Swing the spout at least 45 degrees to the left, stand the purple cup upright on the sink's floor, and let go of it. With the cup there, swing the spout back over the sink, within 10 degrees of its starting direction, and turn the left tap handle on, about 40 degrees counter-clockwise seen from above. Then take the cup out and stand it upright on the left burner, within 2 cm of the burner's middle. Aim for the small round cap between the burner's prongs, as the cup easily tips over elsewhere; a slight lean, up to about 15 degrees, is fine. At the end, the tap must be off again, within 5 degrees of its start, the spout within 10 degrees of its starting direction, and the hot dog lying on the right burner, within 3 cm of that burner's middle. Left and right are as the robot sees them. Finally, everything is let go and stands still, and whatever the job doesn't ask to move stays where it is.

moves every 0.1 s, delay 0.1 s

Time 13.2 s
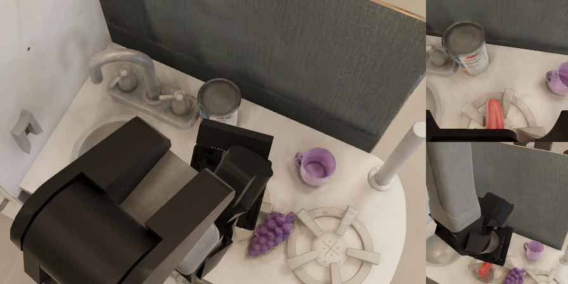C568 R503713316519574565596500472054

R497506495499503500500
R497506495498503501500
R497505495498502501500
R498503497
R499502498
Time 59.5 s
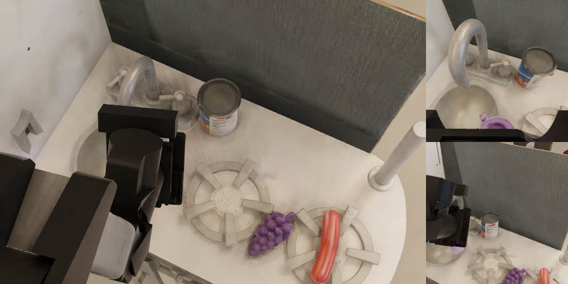C568 R478704322510566575599498489047

R530500483496503502500
R525498489498503501500
R525494496500502500500
R525493499501501500500
R528493499501502500500
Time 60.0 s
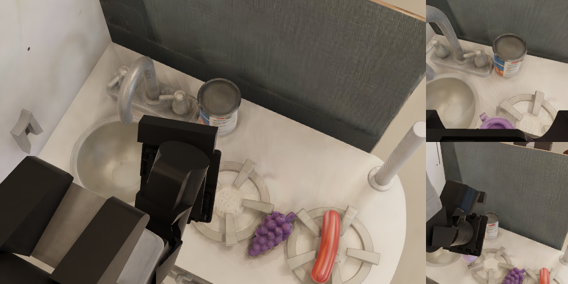C568 R489705317515569571598499480047

R526494498501503500500
R516497499
R509502498499499501500
R507505497499499502500
R506507497
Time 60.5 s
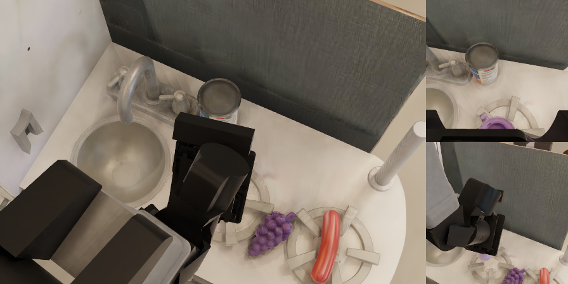C568 R499703317521567571596498474047

R506506498499499502500
R507504501
R507502502500499500500
R508503502
R506502501501499500500
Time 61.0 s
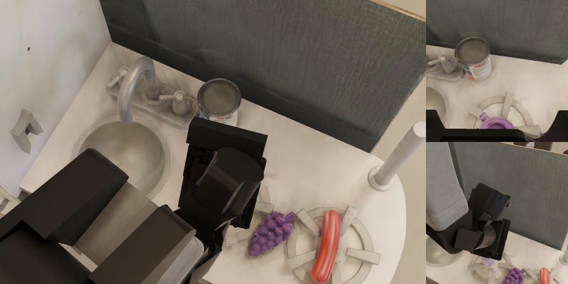C568 R502705316521569569596499472047

R505501502
R503498504
R502497505502498499500
R502496505502498499500
R502496505502498499500
R502497505
